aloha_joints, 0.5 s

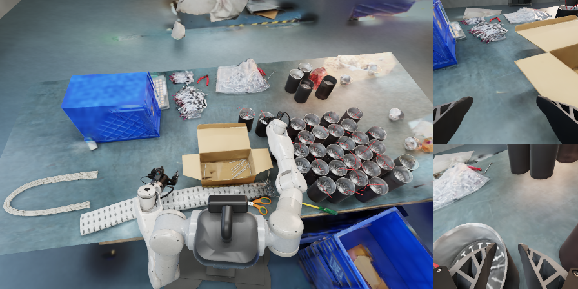R joints -33 -67 51 -43 72 29 -32, 726 -317 138, 76 -17 -63, -36 -91 -19, 30. L joints 116 -80 -123 -135 5 49 -50, 358 296 168, 79 -22 -56, -28 -96 -2, 82. Camera -136 32 1288, 51 1 -86, 1 -100 0
[2.033, -1.399, -2.148, -2.358, 0.095, 0.855, -0.877, 1.00, -0.569, -1.170, 0.888, -0.757, 1.261, 0.503, -0.554, 0.37]

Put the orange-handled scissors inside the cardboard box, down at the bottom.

[2.033, -1.399, -2.148, -2.358, 0.095, 0.855, -0.877, 1.00, -0.726, -0.865, 0.937, -1.309, 1.369, 0.795, -0.545, 0.37]
